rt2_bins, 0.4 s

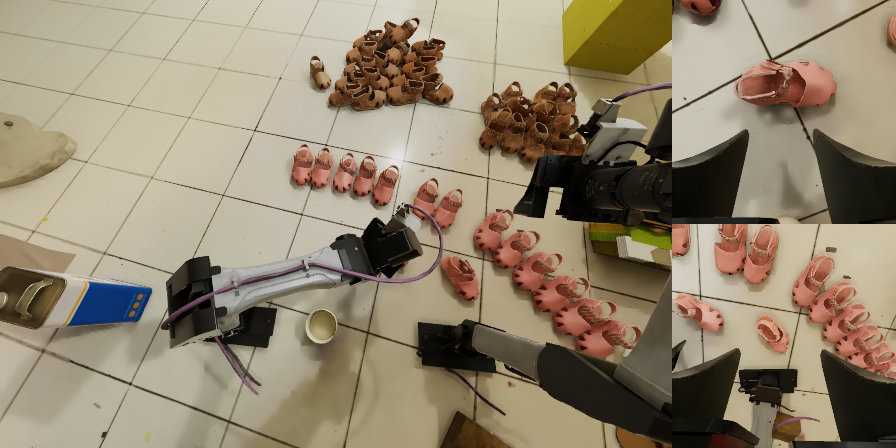R 267 -361 315, 46 -3 -89, -3 -100 2, 87. L 212 -82 112, 50 -35 -79, -59 -81 -1, 68. Camera 57 4 728, 34 7 -94, 9 -100 -4

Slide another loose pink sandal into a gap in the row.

0 128 128 128 128 128 128 0 124 125 128 127 128 125 53
